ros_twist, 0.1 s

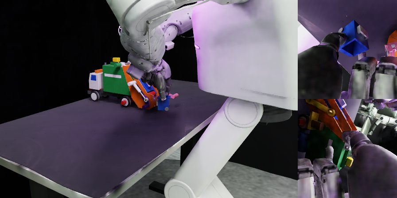R 484 -112 183, -49 69 -54, -82 -14 56, 29, tips -40 -76 199, -36 -111 197, -18 -75 99, 1 -78 91, 19 -87 80. L 259 109 87, 6 -10 -99, 42 -90 11, 35, tips -45 74 198, -44 120 199, -17 75 101, 3 76 93, 21 82 84. Camera -227 922 338, 54 -80 -26, -83 -56 0

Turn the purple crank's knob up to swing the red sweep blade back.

right_twist: {linear: {x: 0.000, y: 0.000, z: 0.000}, angular: {x: 0.00, y: 0.00, z: 0.00}}
right_gripper: {position: 0.031}
right_thumb: {thumb_x: 0.000, thumb_y: 0.000, thumb_z: 0.000}
right_index: {index_x: 0.000, index_y: 0.000, index_z: 0.000}
right_middle: {middle_x: 0.000, middle_y: 0.000, middle_z: 0.000}
right_ring: {ring_x: 0.000, ring_y: 0.000, ring_z: 0.000}
right_little: {little_x: 0.000, little_y: 0.000, little_z: 0.000}
left_twist: {linear: {x: 0.016, y: -0.054, z: 0.007}, angular: {x: -0.04, y: -0.01, z: -0.24}}
left_gripper: {position: 0.000}
left_thumb: {thumb_x: 0.000, thumb_y: 0.000, thumb_z: 0.000}
left_index: {index_x: 0.000, index_y: 0.000, index_z: 0.000}
left_middle: {middle_x: 0.000, middle_y: 0.000, middle_z: 0.000}
left_ring: {ring_x: 0.000, ring_y: 0.000, ring_z: 0.000}
left_little: {little_x: 0.000, little_y: 0.000, little_z: 0.000}
